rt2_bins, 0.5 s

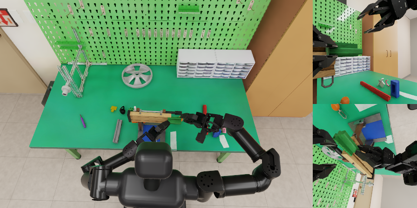R 434 -177 357, 39 76 -53, 7 55 84, 41. L 437 -77 268, 68 -73 3, 3 -2 -100, 18. Camera -151 -29 1428, 54 2 -84, 4 -100 0

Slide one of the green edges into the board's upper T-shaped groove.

0 121 124 92 195 117 142 158 129 129 128 128 128 129 246
